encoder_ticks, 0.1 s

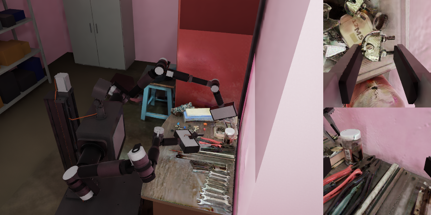R joints 26 80 -13 -106 30 63 99, 656 -15 147, 88 41 -22, 42 -91 0, 82. L joints -48 94 86 -59 -3 -54 95, 824 220 73, 41 -7 -91, 90 -14 42, 25. Torso joints 227. Base. Camera 531 -1170 1146, -9 82 -56, 99 10 0
2342,2959,1900,843,2393,2767,3179,82,1507,3118,3031,1380,2015,1434,3126,25,227,0,0,2048

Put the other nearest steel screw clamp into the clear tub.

2342,2959,1900,843,2393,2767,3179,82,1511,3119,3031,1385,2015,1433,3127,0,227,0,0,2048
